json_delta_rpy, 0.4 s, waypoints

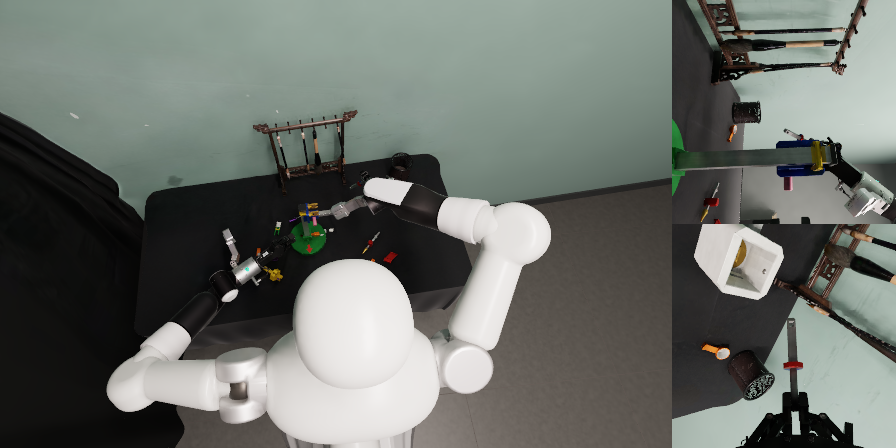R 592 -127 260, 68 2 -73, 64 48 60, 6. L 435 147 195, 55 -83 -1, 0 -2 100, 21. Camera -40 21 1267, 43 -2 -90, -10 -99 -2

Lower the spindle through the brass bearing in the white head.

{"right": {"position": {"x": -23.5, "y": 29.1, "z": 36.2}, "rotation": {"roll": -18.2, "pitch": 0.9, "yaw": 20.3}, "grip": 0.00}, "left": {"position": {"x": -0.4, "y": 0.0, "z": -0.4}, "rotation": {"roll": -0.5, "pitch": -0.4, "yaw": -0.7}, "grip": 0.30}}
